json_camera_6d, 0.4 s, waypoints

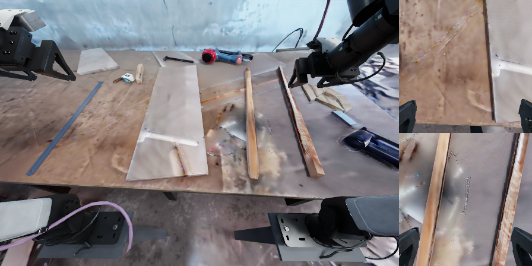R 325 -148 392, 3 20 98, 100 1 -3, 83. L -351 -134 300, 1 18 98, 100 1 -1, 90. Camera 464, 0 -62 -78
{"right": {"position": [0.325, -0.148, 0.392], "rotation": [0.018, -0.980, 0.199, 1.000, 0.013, -0.028], "gripper": 0.083}, "left": {"position": [-0.351, -0.134, 0.300], "rotation": [0.011, -0.983, 0.183, 1.000, 0.010, -0.007], "gripper": 0.090}}

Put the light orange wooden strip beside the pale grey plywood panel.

{"right": {"position": [0.295, -0.176, 0.503], "rotation": [0.114, -0.980, 0.161, 0.991, 0.100, -0.092], "gripper": 0.077}, "left": {"position": [-0.351, -0.134, 0.300], "rotation": [0.011, -0.983, 0.183, 1.000, 0.010, -0.007], "gripper": 0.090}}
